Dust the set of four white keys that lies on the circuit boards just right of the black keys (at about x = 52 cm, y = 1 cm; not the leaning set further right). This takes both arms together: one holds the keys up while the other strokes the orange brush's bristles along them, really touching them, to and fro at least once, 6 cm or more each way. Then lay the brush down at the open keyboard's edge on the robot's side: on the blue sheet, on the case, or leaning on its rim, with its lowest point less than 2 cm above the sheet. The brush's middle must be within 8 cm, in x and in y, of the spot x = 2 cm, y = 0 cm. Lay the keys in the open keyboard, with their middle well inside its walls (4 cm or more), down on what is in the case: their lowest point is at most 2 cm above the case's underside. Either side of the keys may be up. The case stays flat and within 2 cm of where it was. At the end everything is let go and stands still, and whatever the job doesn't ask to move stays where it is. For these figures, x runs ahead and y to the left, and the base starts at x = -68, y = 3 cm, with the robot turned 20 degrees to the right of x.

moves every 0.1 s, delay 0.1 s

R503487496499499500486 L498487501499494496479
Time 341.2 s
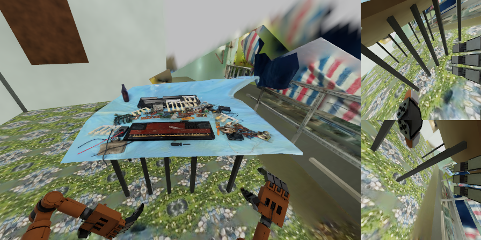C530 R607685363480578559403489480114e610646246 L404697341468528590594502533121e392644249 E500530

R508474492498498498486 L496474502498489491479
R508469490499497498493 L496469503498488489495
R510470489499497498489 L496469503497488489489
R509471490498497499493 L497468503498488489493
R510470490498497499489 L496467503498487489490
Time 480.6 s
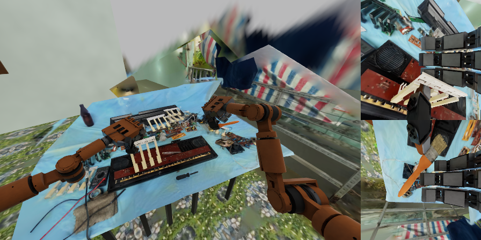C530 R556599403548585480450508414012e580604301 L434619382488599500476497597006e336590281 E500530

L499501502
L499501502501499500500
L499501502
L500501502501499500500
L500502502
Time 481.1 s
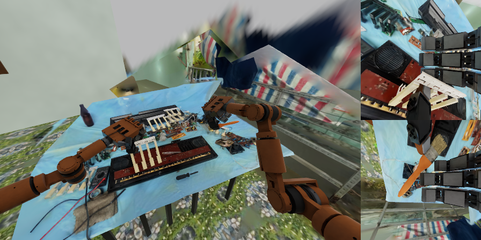C530 R556599403548585480450508414012e580604301 L434620383488599501475496597006e337591281 E500530

L499502501500499500500e500497502
L499502501500498501500e500496502
L499501502
L500500502
hold
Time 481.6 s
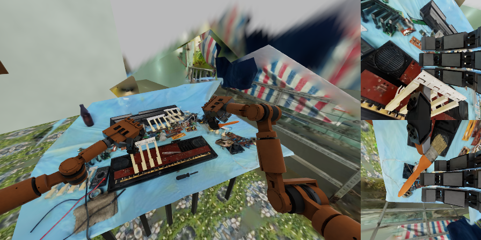C530 R556599403548585480450508414012e580604301 L433622383487599501472496596006e337592282 E500530

hold
hold
hold
L497504504501497499505
L494507509501494499505
L493507510500493500500
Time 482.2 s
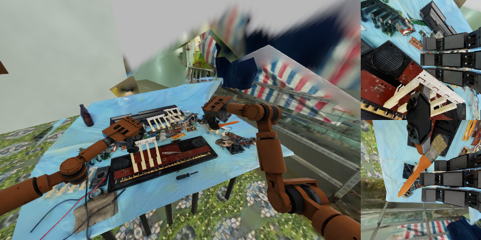C530 R556599403548585480450508414012e580604301 L432621385488599501470495595010e338593282 E500530

L497504505500497500500
L498505506500498500505
L497506508500496501505
L497507508500496500500
L498506506500497499500
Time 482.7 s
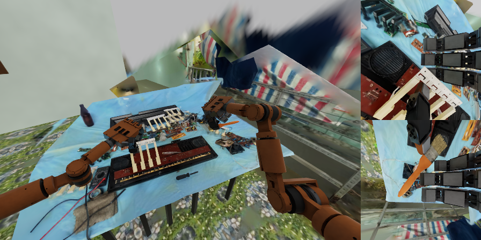C530 R556599403548585480450508414012e580604301 L430625389487599500463495593014e341595283 E500530

L498505506500497500505
L499506505500497500505
L499505505
L498505504500498500500
L498504504
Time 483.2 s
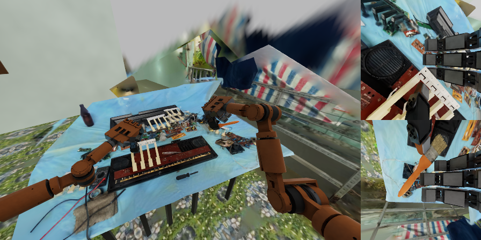C530 R556599403548585480450508414012e580604301 L429628392488599500458495590018e343598284 E500530

L499504503500498500500
L499503503
L500502503500499500505
L499503502500499500505
L499503502
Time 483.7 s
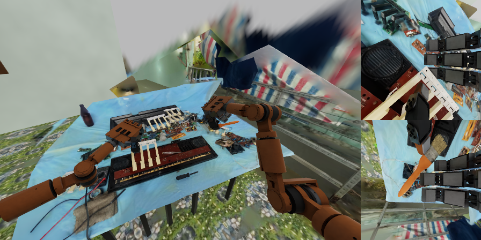C530 R556599403548585480450508414012e580604301 L429629394488599500456495589022e345599284 E500530

L500503502
L500502502500499501500
L500502501
L500502501
L499502501
